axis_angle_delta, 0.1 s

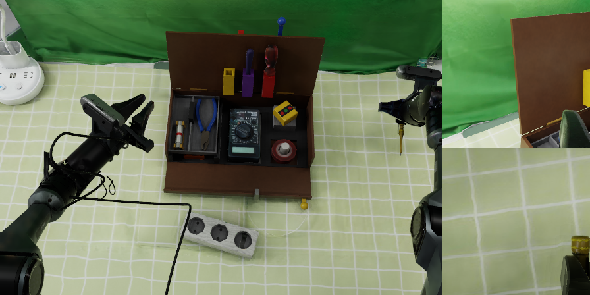R 564 -368 65, 37 -3 -93, -9 -100 0, 10. L 473 193 205, 84 -52 -14, -52 -85 0, 23. Camera 11 9 1027, 42 3 -91, 7 -100 0

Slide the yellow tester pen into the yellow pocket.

right position: -0.8 3.5 2.5; rotation: 0.18 -0.86 0.48 6.5; gripper: 0.0
left position: 0.0 0.0 0.0; gripper: 2.3
